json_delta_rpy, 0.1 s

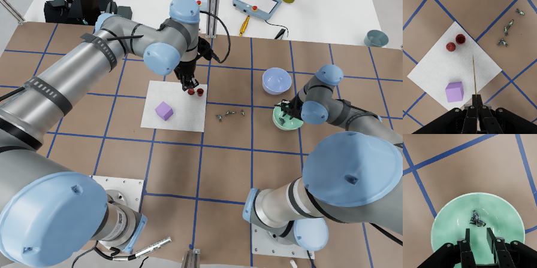R 480 -403 69, 0 0 -100, 35 94 0, 30. L 479 82 242, -6 6 -100, -70 -72 0, 2. Camera 60 -9 883, 33 2 -94, 8 -100 1

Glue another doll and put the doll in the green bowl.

{"right": {"position": {"x": 0.8, "y": 5.4, "z": 8.8}, "rotation": {"roll": 0.0, "pitch": 0.0, "yaw": 2.5}, "grip": 0.34}, "left": {"grip": 0.00}}
